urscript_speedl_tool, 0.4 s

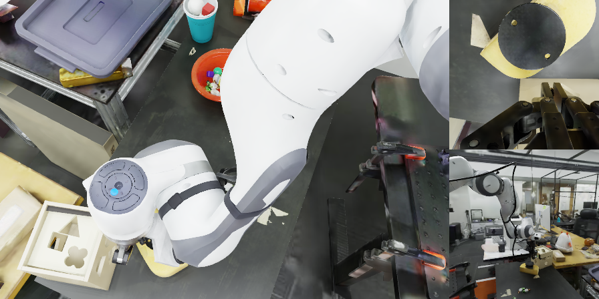R -183 762 181, -18 98 6, -18 2 -98, 8. Camera 868, 1 89 45, 100 -1 0

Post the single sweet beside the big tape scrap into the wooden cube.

speedl(in_tool([-0.028, 0.000, 0.003, 0.00, -0.12, 0.00]), a=5)
rq_move(255)
